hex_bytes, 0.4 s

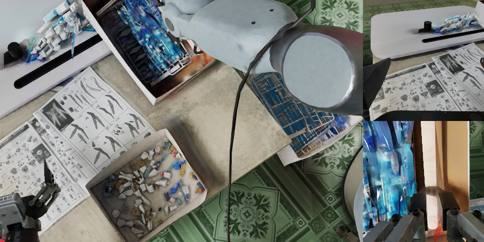R 10 940 556, -2 92 39, 82 -21 53, 13. L -323 860 208, -24 26 94, 97 -2 25, 101. Camera 1245, 0 94 33, 100 0 0

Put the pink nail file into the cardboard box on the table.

7D77F68888077FF80BFFF800800800800800800000
